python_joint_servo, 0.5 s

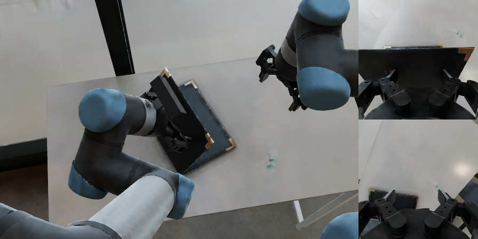R joints -195 -84 118 -120 -87 46, 478 -227 169, -4 7 -100, -88 -48 0, 85. L joints -213 -70 130 -176 -110 34, 472 1 108, 16 -51 -85, -95 -30 0, 85. Camera 100 70 1029, 38 -8 -92, -19 -98 0
right.servo_j([-3.404, -1.473, 2.054, -2.095, -1.515, 0.807])
right.gripper.move(0.085)
left.servo_j([-3.725, -1.228, 2.270, -3.064, -1.913, 0.598])
left.gripper.move(0.085)

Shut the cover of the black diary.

right.servo_j([-3.380, -1.381, 2.036, -2.168, -1.498, 0.876])
left.servo_j([-3.796, -1.165, 2.189, -2.958, -1.818, 0.566])
